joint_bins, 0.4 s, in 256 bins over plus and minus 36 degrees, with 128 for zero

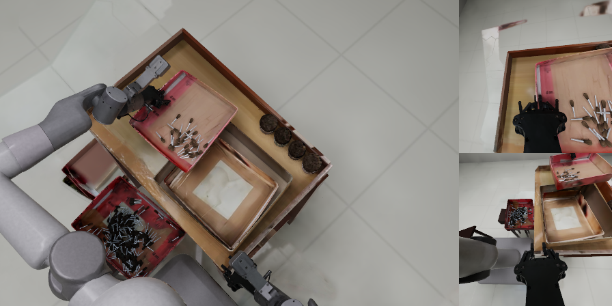R joints 78 61 -102 -128 57 22 24, 246 18 141, -5 78 -63, 100 6 -1, 23. L joints -66 93 80 -100 -91 36 12, 453 525 142, 64 13 -76, 5 -99 -13, 3. Camera 173 -54 1351, 23 23 -95, 71 -70 0

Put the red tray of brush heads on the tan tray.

128 128 128 128 128 128 128 88 145 110 113 82 84 118 205 0
